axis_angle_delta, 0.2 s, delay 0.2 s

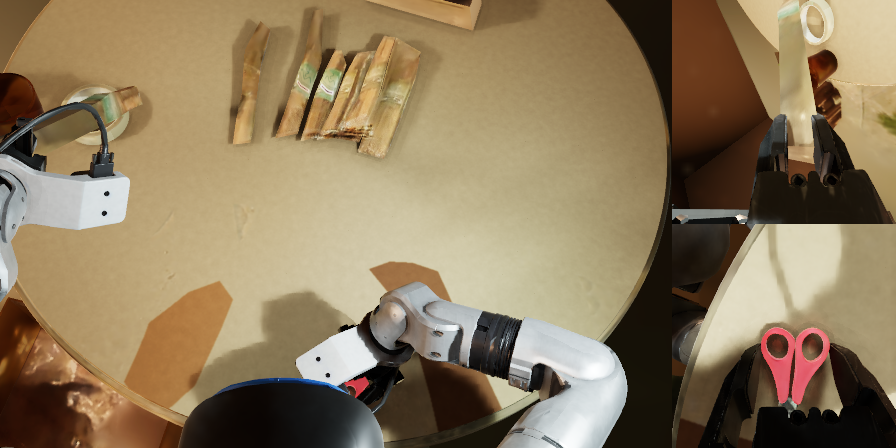R 182 -55 15, -22 36 -91, 87 50 -2, 56. L 366 283 262, 78 16 -60, -62 17 -76, 17. Camera -3 3 851, 43 -5 -90, -2 -100 5

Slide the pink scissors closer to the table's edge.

right position: -0.1 0.1 -0.1; rotation: -0.69 -0.39 -0.61 0.1; gripper: 7.6
left position: 0.0 0.0 0.0; gripper: 0.0
